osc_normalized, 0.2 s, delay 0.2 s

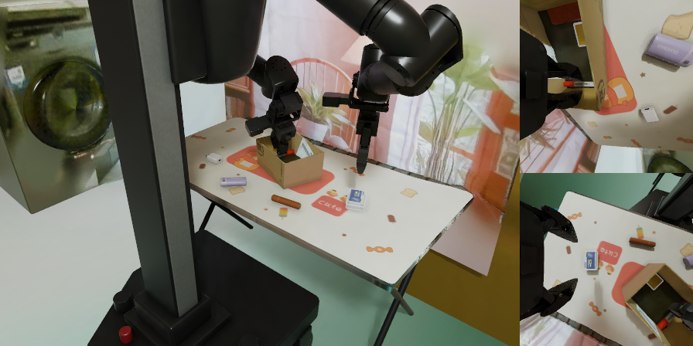R 293 -301 126, 0 0 -100, 92 40 0, 88. L 337 41 57, 33 40 -85, 31 81 50, 22. Camera -644 -723 672, 66 57 -50, 65 -76 0

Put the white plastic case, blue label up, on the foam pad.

[0.000, 0.000, 0.000, 0.000, 0.000, 0.000, -0.91, -0.017, 0.018, 0.168, -0.014, 0.098, -0.121, 0.42]
